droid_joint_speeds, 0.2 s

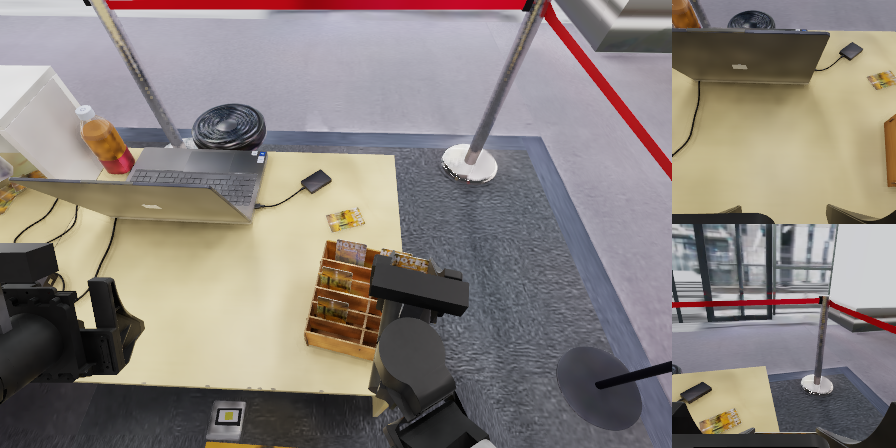R joints 28 92 49 41 41 0, 451 -140 210, 97 -24 -3, -23 -97 3, 51. L joints 0 71 72 -42 -1 -1, 333 252 241, 74 1 -67, 2 -100 0, 74. Camera 221 -34 644, 57 1 -82, 2 -100 0

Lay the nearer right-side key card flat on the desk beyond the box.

[-0.01, -0.02, 0.00, 0.01, 0.00, 0.00, 0.40, 0.00, 0.00, 0.00, 0.00, 0.00, 0.00, 0.00]
